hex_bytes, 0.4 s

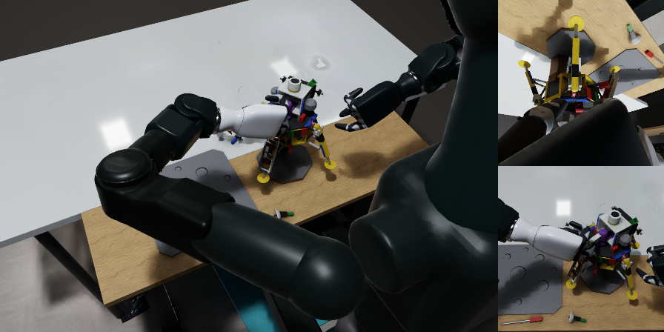R 209 664 672, -61 75 23, -39 -4 -92, 31, tips -29 55 215, -22 102 208, -28 67 143, -46 80 131, -69 89 130. L 77 665 685, 55 50 67, 81 -10 -58, 12, tips 9 78 217, 3 111 213, 16 73 153, 34 84 140, 58 94 142. Camera 901, 0 78 63, 100 0 0

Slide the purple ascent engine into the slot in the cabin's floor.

8008008008008008009ED80080080080080080080080080080080080080080080080E8147F9800800800FFF800800800800800800800800800800800800800800800
